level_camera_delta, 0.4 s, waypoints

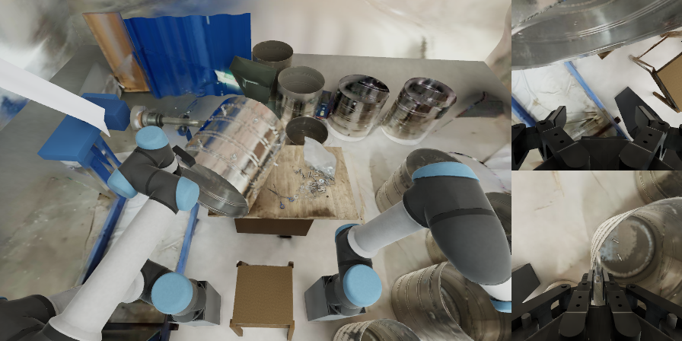R 819 1002 228, 0 100 0, 95 0 -30, 9. L -286 759 440, 0 100 0, 76 0 -65, 85. Camera 1070, 0 82 57, 100 0 0

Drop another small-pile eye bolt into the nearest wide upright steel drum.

R571500440500500500520 L500500500
